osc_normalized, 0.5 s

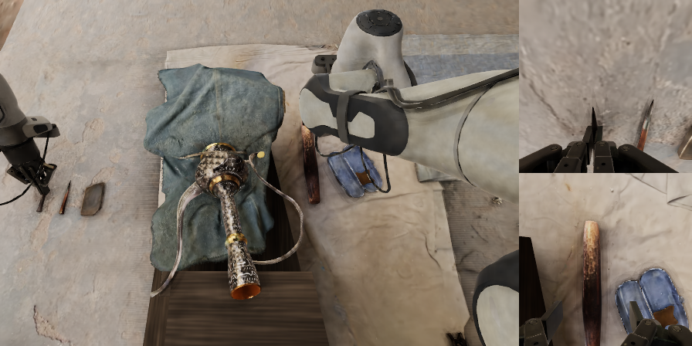R 589 -348 160, 7 6 -100, 5 -100 -5, 74. L 477 459 24, -50 0 -87, 2 -100 -1, 6. Camera 165 -211 872, 39 4 -92, 1 -100 -4

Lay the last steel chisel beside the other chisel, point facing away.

[-0.004, -0.003, -0.002, 0.000, 0.000, 0.000, -0.69, -0.003, -0.002, -0.001, 0.000, 0.000, 0.000, 1.00]
